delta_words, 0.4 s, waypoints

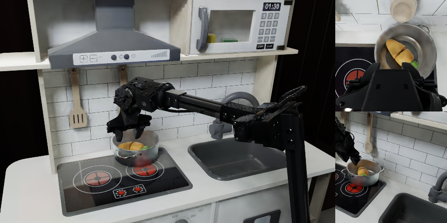R -83 323 633, -16 86 49, 93 -3 37, 31. Camera 410, 1 38 92, 100 -3 0

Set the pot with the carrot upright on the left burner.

R right 71 down 13 away 41 tipaway 1 cw 11 tipleft 3 close 1
